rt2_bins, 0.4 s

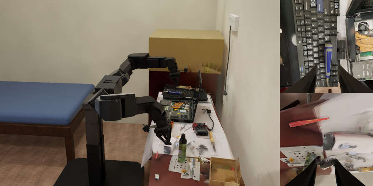R 479 -338 72, 33 -7 -94, 20 98 0, 32. L 523 441 130, 28 -1 -96, -15 -99 -4, 37. Base. Camera 498 -1646 807, -11 93 -34, 99 12 0

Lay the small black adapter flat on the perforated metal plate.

0 123 93 124 129 133 168 255 128 128 128 128 128 128 159 128 128 128
